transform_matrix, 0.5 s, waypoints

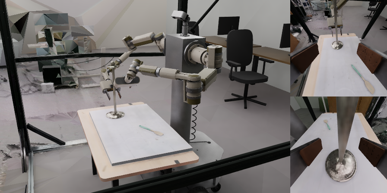R 444 -265 150, -8 86 -50, 100 10 0, 82. L 456 40 333, -7 -86 -50, -100 9 -1, 83. Camera 901 1677 880, -32 -88 -34, -94 34 0
right matrix: -0.045 0.995 -0.085 0.444 0.502 0.096 0.860 -0.265 0.864 -0.004 -0.504 0.150; gripper: 0.082
left matrix: -0.048 -0.996 -0.072 0.456 -0.499 0.087 -0.862 0.040 0.865 -0.005 -0.501 0.333; gripper: 0.083

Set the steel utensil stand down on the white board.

right matrix: -0.044 0.996 -0.084 0.453 0.501 0.094 0.860 -0.353 0.864 -0.004 -0.503 0.184; gripper: 0.084
left matrix: -0.047 -0.996 -0.073 0.456 -0.499 0.086 -0.862 0.040 0.865 -0.004 -0.501 0.333; gripper: 0.084
